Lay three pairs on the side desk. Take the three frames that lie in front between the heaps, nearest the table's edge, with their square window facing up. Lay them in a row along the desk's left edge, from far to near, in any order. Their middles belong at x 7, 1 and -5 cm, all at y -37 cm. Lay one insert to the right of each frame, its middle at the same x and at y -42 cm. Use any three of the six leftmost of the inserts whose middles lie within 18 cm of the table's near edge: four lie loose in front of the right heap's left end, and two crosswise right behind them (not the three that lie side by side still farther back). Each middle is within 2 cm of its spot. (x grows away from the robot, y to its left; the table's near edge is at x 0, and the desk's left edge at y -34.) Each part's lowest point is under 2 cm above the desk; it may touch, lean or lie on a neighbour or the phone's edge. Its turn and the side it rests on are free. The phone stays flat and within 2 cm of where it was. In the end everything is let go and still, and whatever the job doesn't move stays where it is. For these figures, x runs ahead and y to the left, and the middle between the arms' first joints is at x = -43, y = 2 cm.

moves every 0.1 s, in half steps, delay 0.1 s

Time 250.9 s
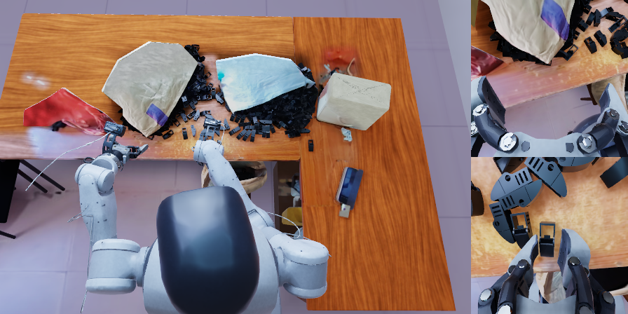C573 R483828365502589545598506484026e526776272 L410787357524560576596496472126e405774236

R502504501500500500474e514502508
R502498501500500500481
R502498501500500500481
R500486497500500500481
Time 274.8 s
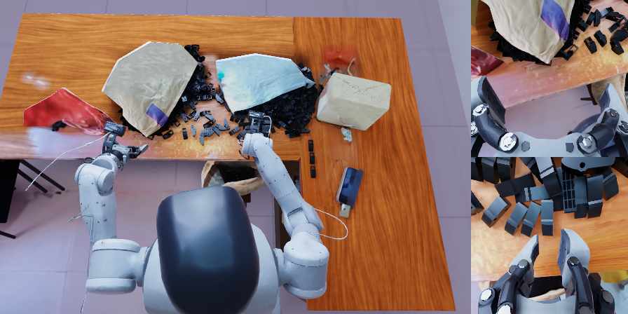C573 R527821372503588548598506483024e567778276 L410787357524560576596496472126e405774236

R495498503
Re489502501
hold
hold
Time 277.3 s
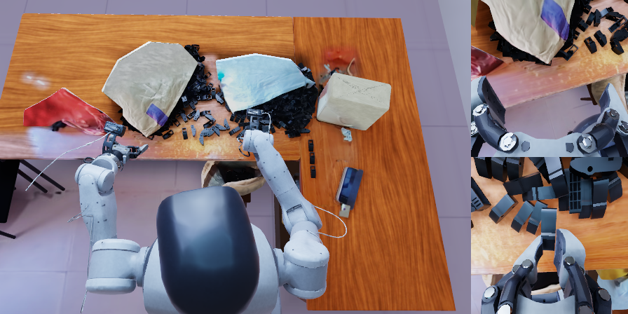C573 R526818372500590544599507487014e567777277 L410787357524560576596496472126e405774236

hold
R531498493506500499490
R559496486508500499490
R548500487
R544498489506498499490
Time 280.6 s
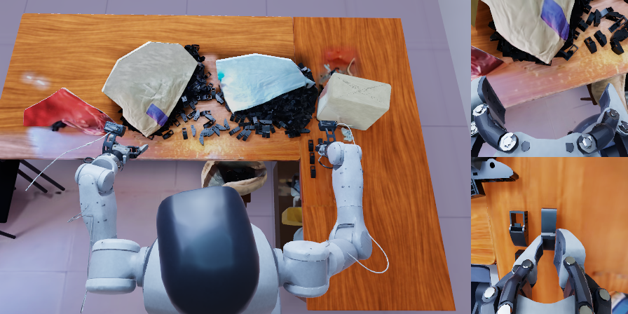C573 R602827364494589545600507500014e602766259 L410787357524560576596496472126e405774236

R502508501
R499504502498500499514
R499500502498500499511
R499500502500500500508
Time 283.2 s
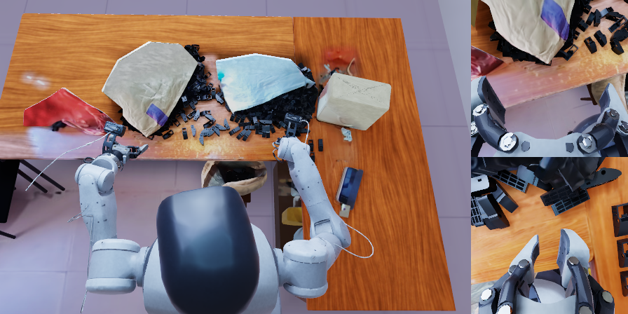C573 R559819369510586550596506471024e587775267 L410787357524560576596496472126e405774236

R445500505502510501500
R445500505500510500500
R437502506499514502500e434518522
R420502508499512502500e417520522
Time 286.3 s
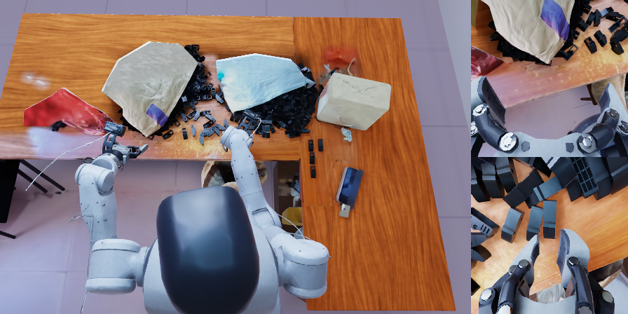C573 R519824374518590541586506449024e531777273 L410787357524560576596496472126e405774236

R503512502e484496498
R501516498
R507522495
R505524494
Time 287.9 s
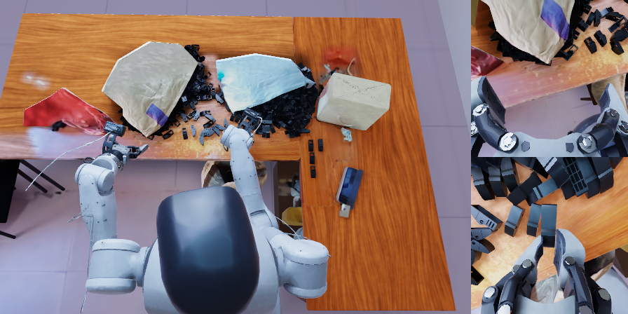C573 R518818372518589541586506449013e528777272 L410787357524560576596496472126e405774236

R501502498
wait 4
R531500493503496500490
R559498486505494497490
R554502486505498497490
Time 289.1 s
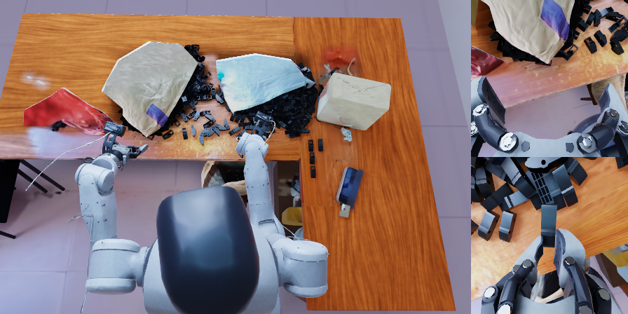C573 R535818368517586548590506457013e537783264 L410787357524560576596496472126e405774236

R547500489504494498490
R559500486506488499490e523512470
R579502483505488497490e527514468
R550502488
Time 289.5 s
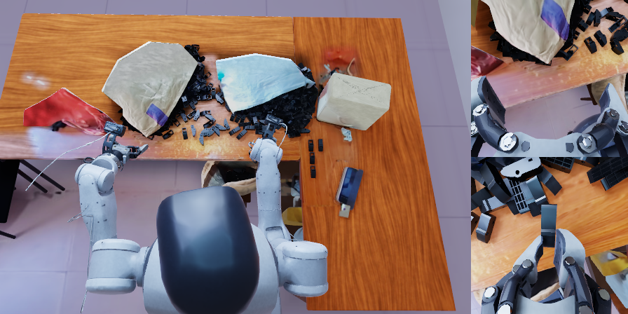C573 R546818366514584552593507465013e542786259 L410787357524560576596496472126e405774236

R549500490501494498490
R557500489503488500490
R581500484501488498490
R551502489501494498490
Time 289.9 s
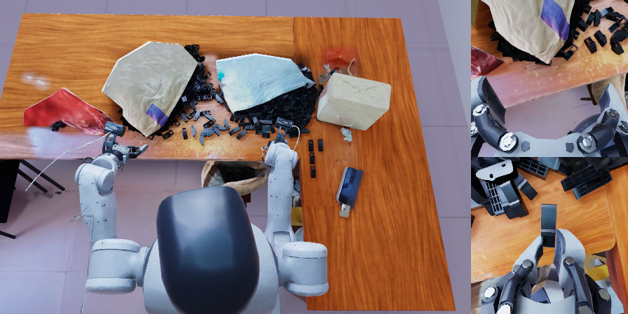C573 R557818364509584554596507472013e549787256 L410787357524560576596496472126e405774236

R553500491501494498490
R559502490499486502490
R581500487498488499490
R550500491498494499490
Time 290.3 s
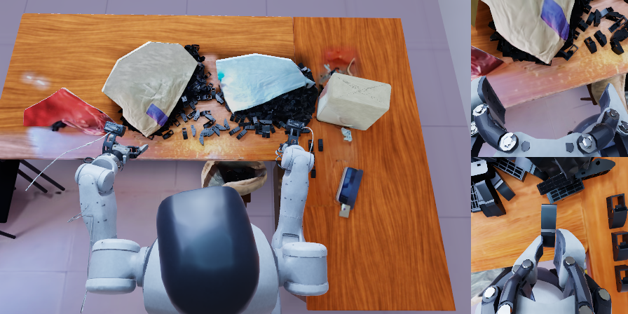C573 R569817363505583555598507480013e556787254 L410787357524560576596496472126e405774236

R549504490496494499490
R560504488494486501490
R581500487496488499490
R552498492498494499490
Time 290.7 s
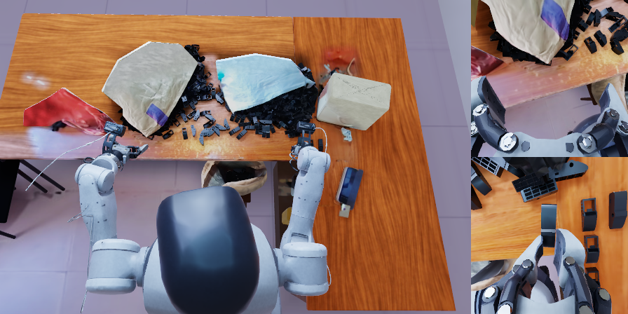C573 R580818360500585553599507488013e564786255 L410787357524560576596496472126e405774236

R547500489496494499490
R556500483493488499490e561486497
R579500480493490499490e576480493
R552502485494494498490
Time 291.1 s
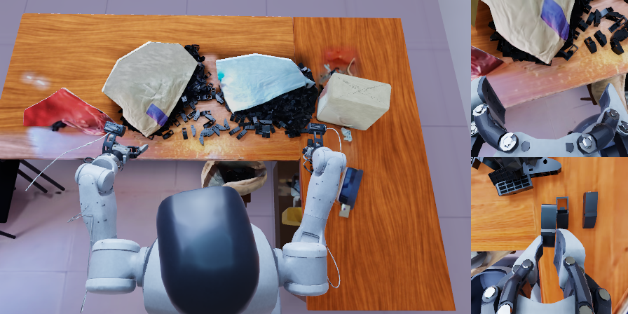C573 R591817358496587550600507495013e573785254 L410787357524560576596496472126e405774236

R539508470493496499490
R539508457493490499490
R550508453491492498490e562478462
R534506466493496499490e563476465
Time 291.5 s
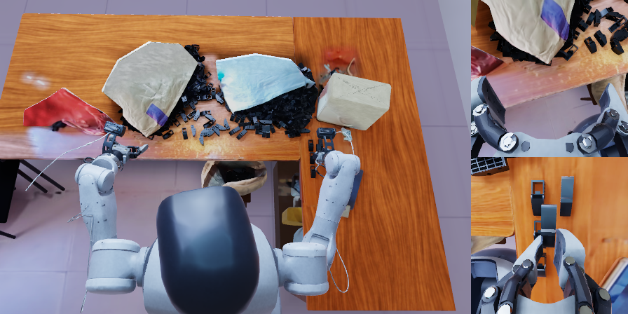C573 R599818351493589546600508500013e581782251 L410787357524560576596496472126e405774236

R520522478
R504532488
R500532490e523490480
R501526493e529484479
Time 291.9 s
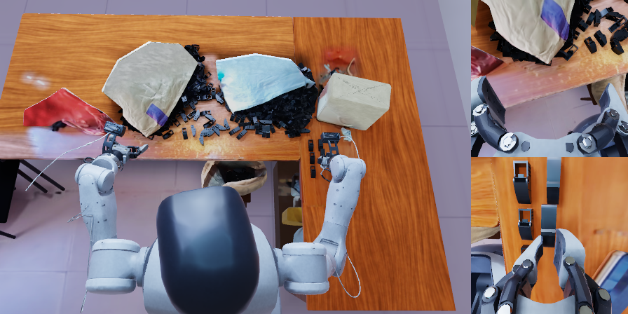C573 R601822349494589545600507500013e587780247 L410787357524560576596496472126e405774236

R505524491
R501520493
R499516494
R499514494e521488489
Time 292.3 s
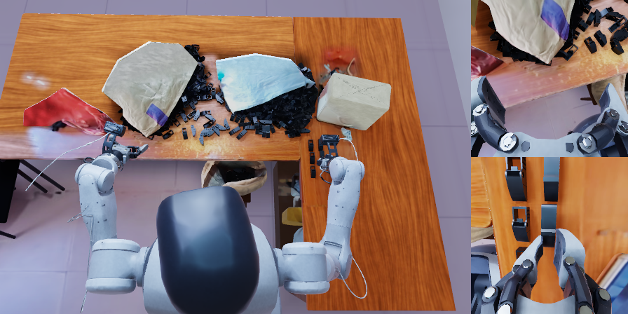C573 R602826348494589544600506500013e591778245 L410787357524560576596496472126e405774236

R499514494e524484488
R503514492
R499512494
R500508497500500500514
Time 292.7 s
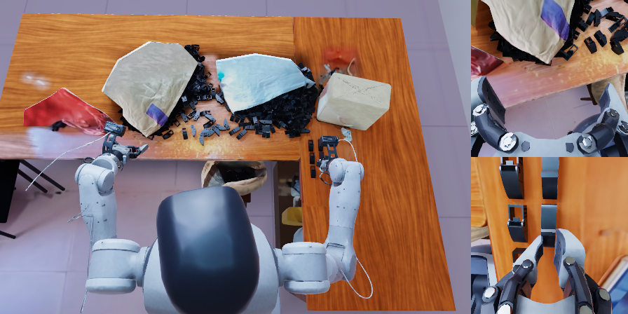C573 R603828347494589544600506500013e593776243 L410787357524560576596496472126e405774236

R498504499500500500511e516488495
R498504499500498500508e516488495
R501504496
R498504496
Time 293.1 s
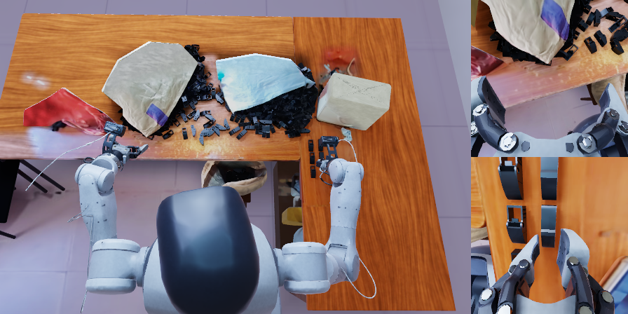C573 R603828347494589545600506501023e595775243 L410787357524560576596496472126e405774236

hold
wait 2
R498480499
R498460499
R493448505
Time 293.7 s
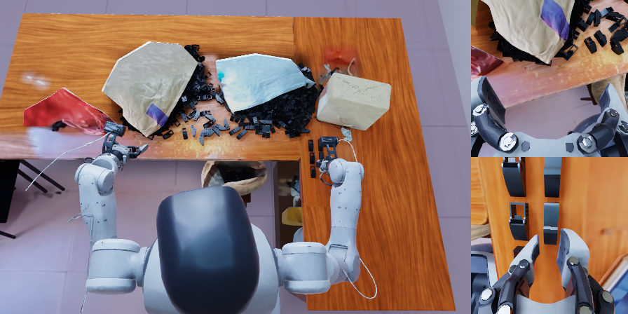C573 R602825347493590544600507501023e596774243 L410787357524560576596496472126e405774236

R484446508e526480505
R458464518503506500507e518486506
R440488522504508498507
R426500523506508499500
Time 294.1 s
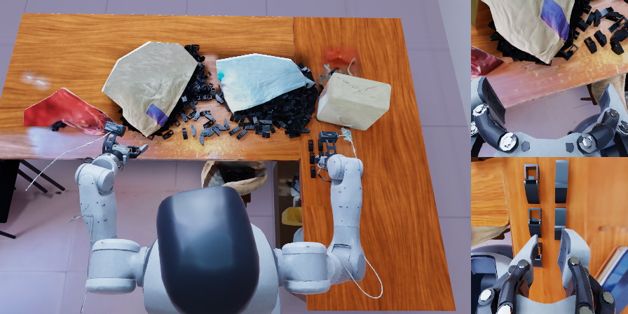C573 R595819349496589545600506497029e597773244 L410787357524560576596496472126e405774236

R428498525507510501500
R425496525507510501500e486508517
R425496525506512499500e488506521
R452496516503506500500
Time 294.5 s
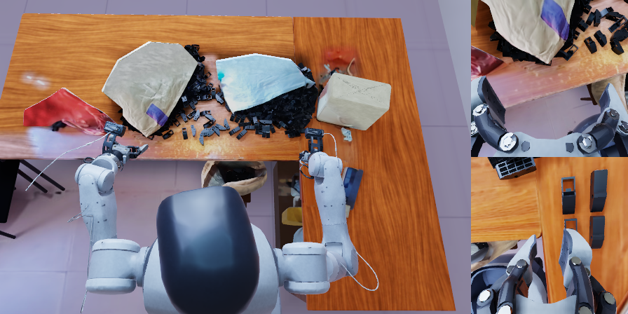C573 R581819354501587549599506487030e593776247 L410787357524560576596496472126e405774236

R448496518502506501500
R443496521503514500500
R422498522503514502500
R448498515502508501500e490502525
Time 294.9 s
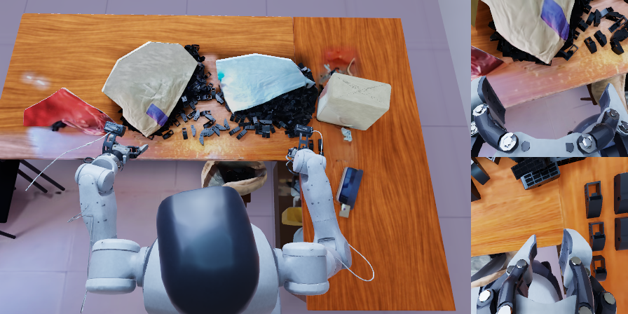C573 R570818358506586550598506479030e589778252 L410787357524560576596496472126e405774236

R449498516500508500500e493498532
R444498523501514498500
R423498524499512502500
R449498516499508502500
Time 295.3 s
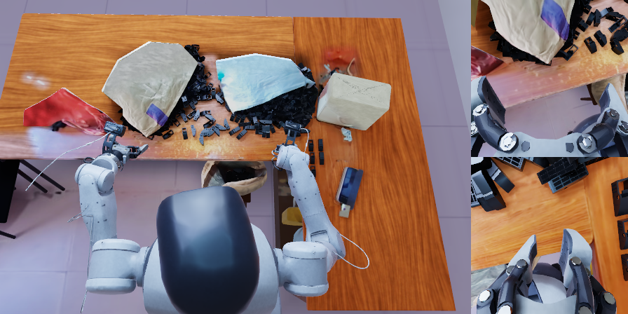C573 R559819361510586549595506471030e583779259 L410787357524560576596496472126e405774236

R451498517499510502500
R441500520497514500500
R423500524498512503500
R451498517499508502500e439510523
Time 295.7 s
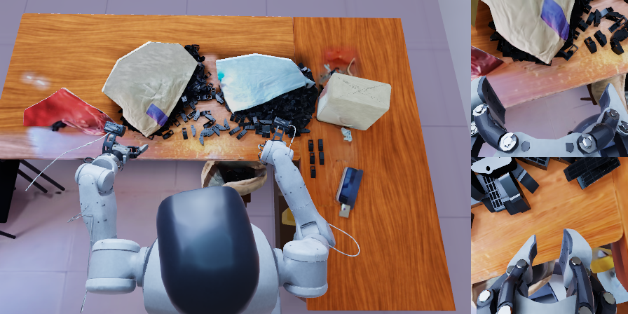C573 R547819365514587547592506462030e574781266 L410787357524560576596496472126e405774236

R452500516496508502500e427510522
R440504519493514505500
R426502523493516505500
R452498516496508502500e431498520
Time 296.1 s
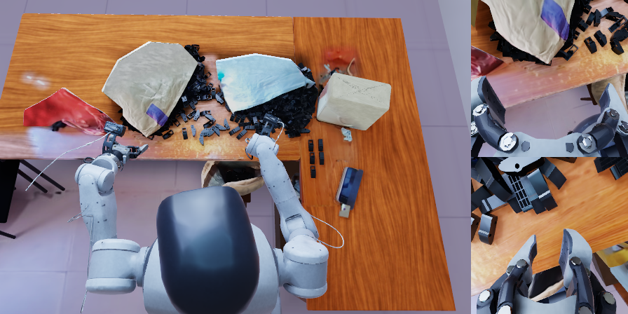C573 R536819369516589543588506454030e561781272 L410787357524560576596496472126e405774236

R452498516496506502500e422498512
R441506517492512507500
R434504520492512507500
R455500516498508503500e435484515
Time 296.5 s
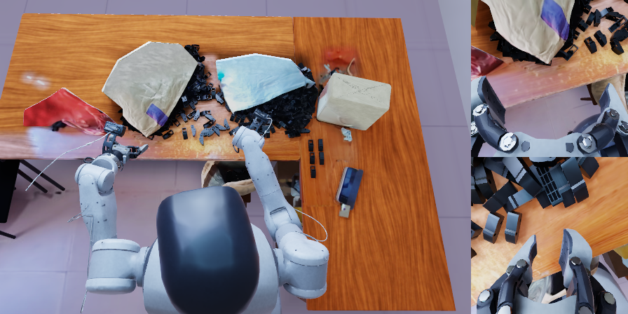C573 R526820372517591538585506448030e547779276 L410787357524560576596496472126e405774236

R462500513498504503500e434486504
R464506507496504505500
R470504509496504502500
R477500510e455484506
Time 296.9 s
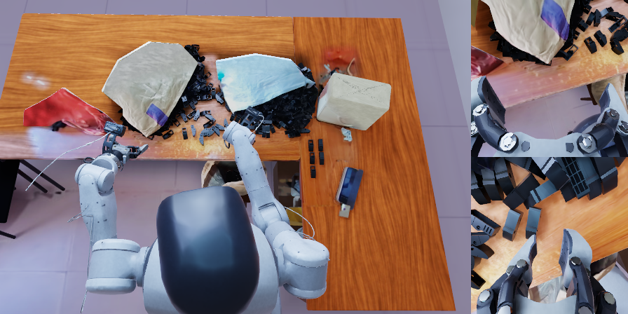C573 R518821374517592536584506446030e537776278 L410787357524560576596496472126e405774236

R483498509499502502500e450486499
R480502502499504504500
R489504501
R490500503499502502500
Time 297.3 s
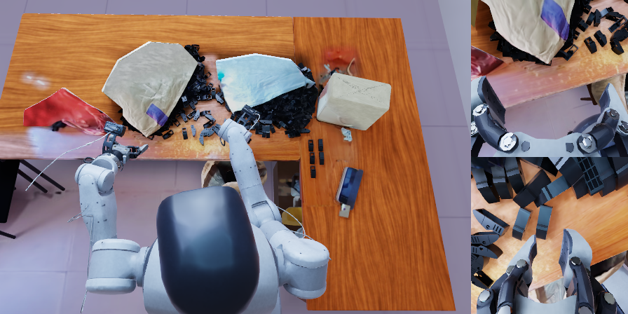C573 R515821375517592536583506445030e530774279 L410787357524560576596496472126e405774236

R491498505e467486500
R488498506e463484499
R484502500
R494502501
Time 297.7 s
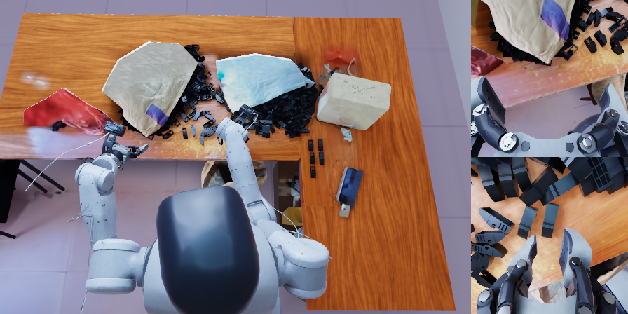C573 R513821376516592535583507445030e526772279 L410787357524560576596496472126e405774236

hold
hold
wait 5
R509512512505496497500
R517524524512492491500
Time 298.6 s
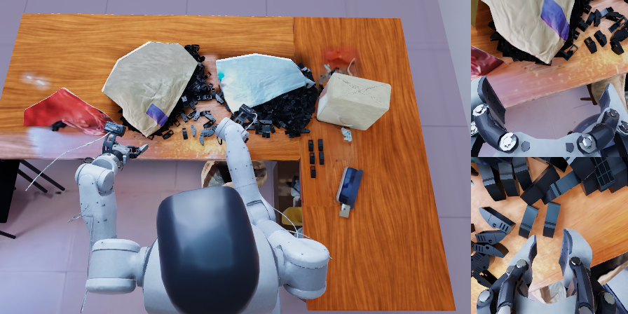C573 R513821378517591538584507446030e526772279 L410787357524560576596496472126e405774236

R515532514508494493500
R506530502
R502524497
R502522497
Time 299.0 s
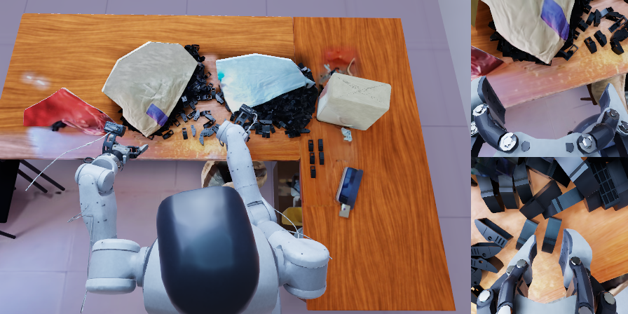C573 R515826380518589542585507448030e526773278 L410787357524560576596496472126e405774236

R501518496
R501516496
R501508496497500500470
R501504496497500500470
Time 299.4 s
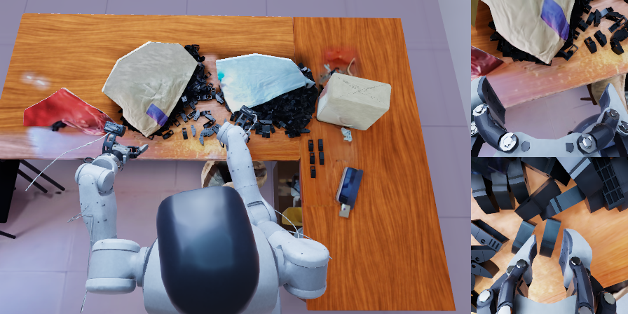C573 R515828379518589541585506448017e526773278 L410787357524560576596496472126e405774236

R501500498500500500484
R502500501500500500487
R498488496500500500487
R496476492500500500487
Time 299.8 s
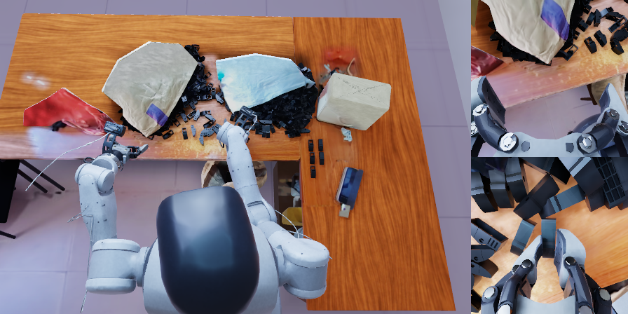C573 R515827379519589541585506448014e526773278 L410787357524560576596496472126e405774236

R493454489
R491440485
R492458494
R496488499
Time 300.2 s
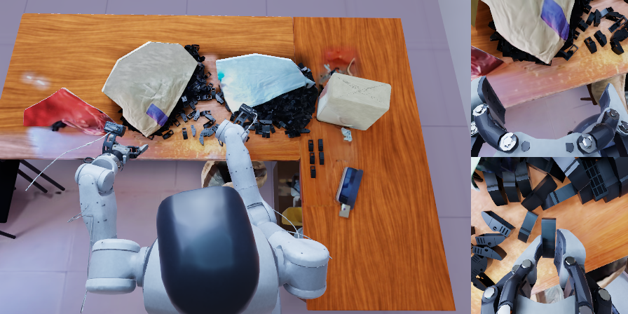C573 R514818377519589541585506448014e526773277 L410787357524560576596496472126e405774236

R498502496
R498502496
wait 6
R529500489501498498490
R556498480505494497490
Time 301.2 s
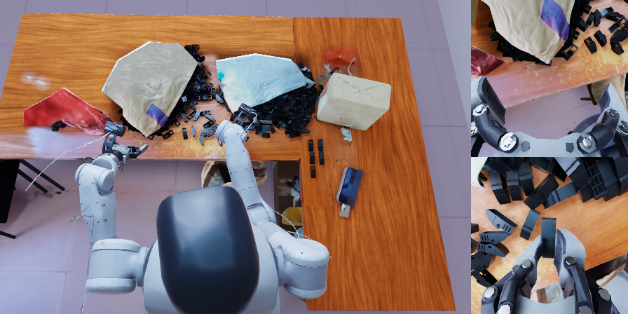C573 R515818376518589541586506449014e527775275 L410787357524560576596496472126e405774236

R552500482505496497490
R548500481504494498490
R557500479504492498490e520524462
R572500475505492497490e526526457
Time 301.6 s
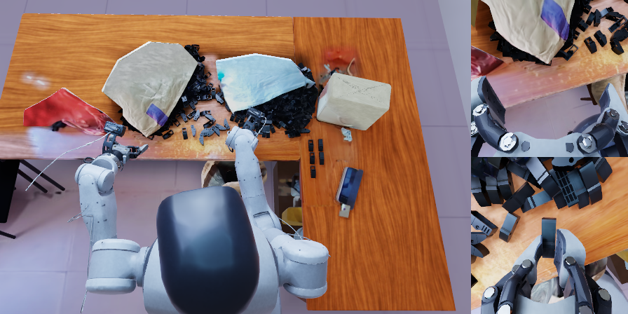C573 R527817372518587546588506454014e533780269 L410787357524560576596496472126e405774236

R549502483504496498490
R551500487504496498490
R559498483506490499490
R577500479507490498490
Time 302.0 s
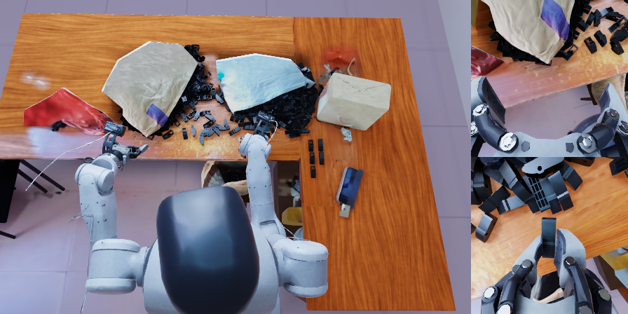C573 R538817369516585549591507459014e538784263 L410787357524560576596496472126e405774236

R551500487504494498490
R553500488501494498490
R561498487503490500490
R579500483502490497490e527508475
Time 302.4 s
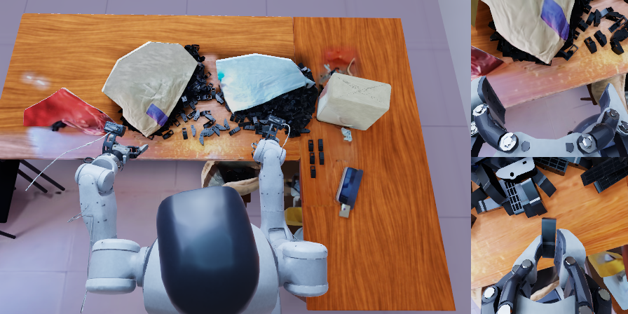C573 R549817366513584552594507466014e544786258 L410787357524560576596496472126e405774236

R551500489501494498490e511504483
R551500489502494501490
R563500491502488501490
R583500488501490498490
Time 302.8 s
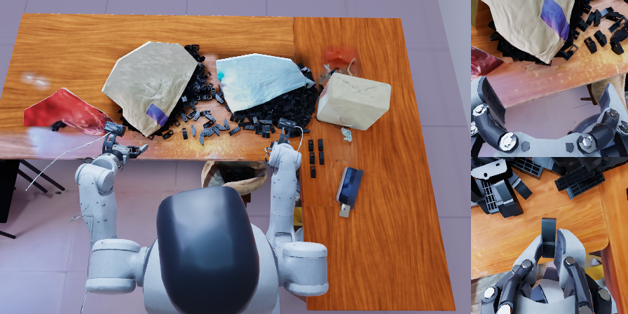C573 R560817363509584554596507473014e550787255 L410787357524560576596496472126e405774236

R555500492
R555500492498494499490
R562500492500488500490
R581500490498490499490
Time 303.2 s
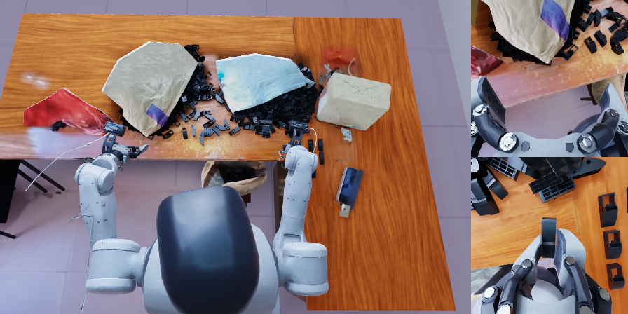C573 R572817361505584554598507480014e557787254 L410787357524560576596496472126e405774236

R555502492498494499490
R553500488497494500490
R559500483496490502490
R580500479496490499490e566488490
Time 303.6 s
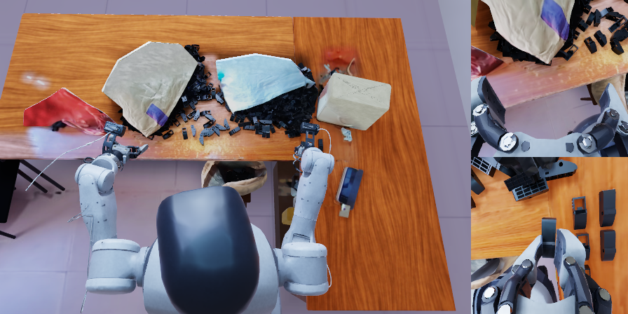C573 R584817359501585553599507487014e566786253 L410787357524560576596496472126e405774236

R554500486497494500490e557488489
R546502470496494499490
R543502455494490501490
R557502446494492498490
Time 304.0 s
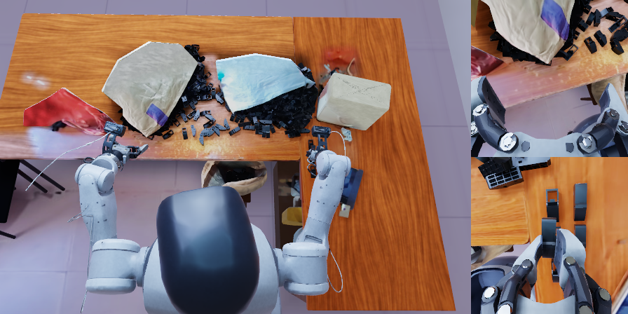C573 R593818353497587550600507494014e576784250 L410787357524560576596496472126e405774236

R536500467e554482466
R522504459496496499490e557480453
R520508439491490498490
R522510436493492499490
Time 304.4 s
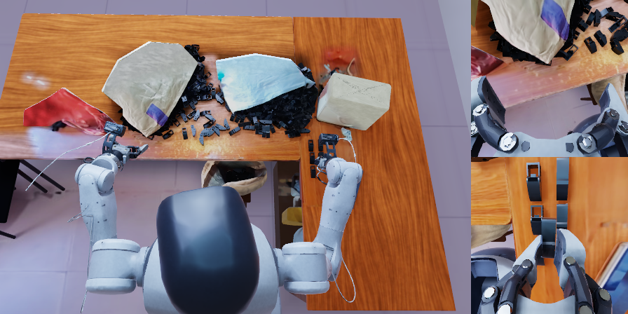C573 R599818343495589546600507498014e584781242 L410787357524560576596496472126e405774236

R519504454496496499490e540476452
R512518471e544474460
R508528483
R500532487
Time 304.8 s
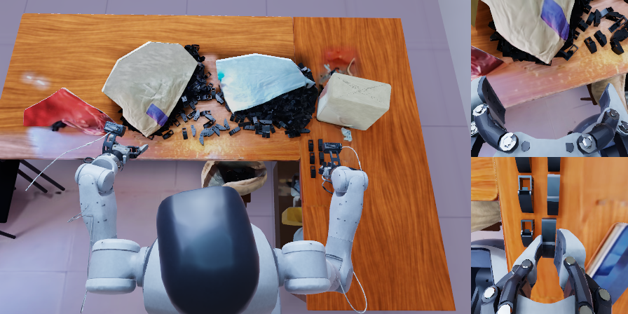C573 R602821336495589544600506500014e590778234 L410787357524560576596496472126e405774236

R501524493e521484483
R502520494e528480484
R505518491
R502516494
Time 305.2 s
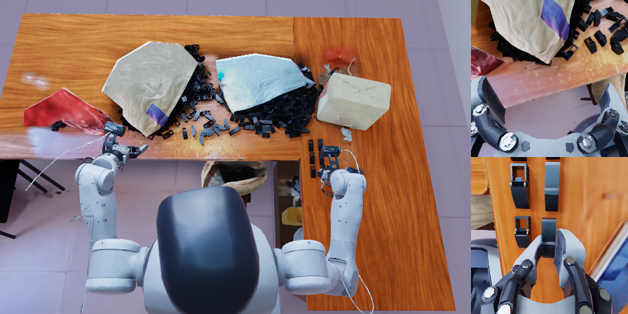C573 R602825335495589544600506500014e593776232 L410787357524560576596496472126e405774236

R500512497
R500512497e518486494
R500512497e522482492
R504510495
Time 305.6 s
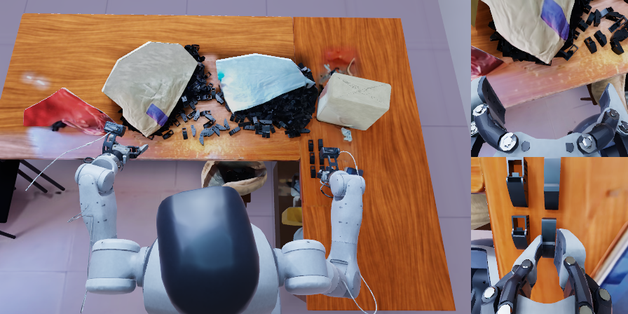C573 R602827335495589545600506500014e594774230 L410787357524560576596496472126e405774236

R500506497500498500514
R500502500500498500510
R500500500500500500507
Re508494499
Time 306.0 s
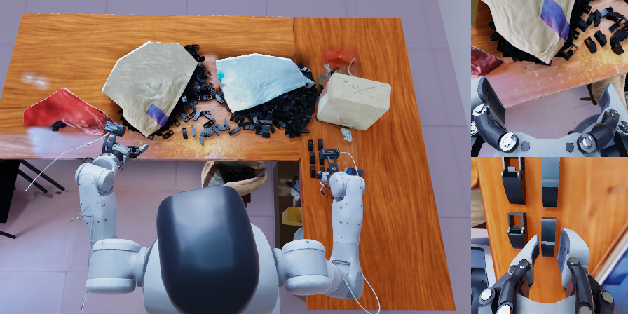C573 R602828334494590544600506501024e596773230 L410787357524560576596496472126e405774236

Re508494499
hold
hold
hold
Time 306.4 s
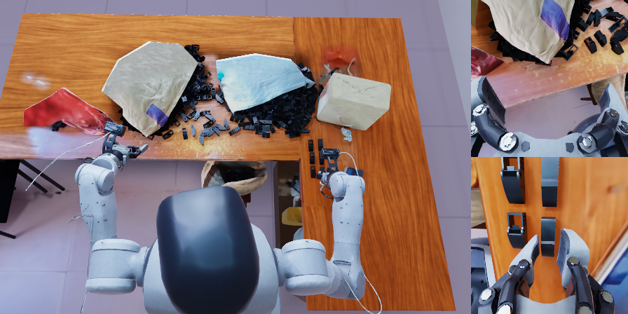C573 R602828334494590544600506500024e597772230 L410787357524560576596496472126e405774236

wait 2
R500480500
R500460500
R503434500506500499500
R502418497510500500500e526472480
R500408490516502500537e524470463
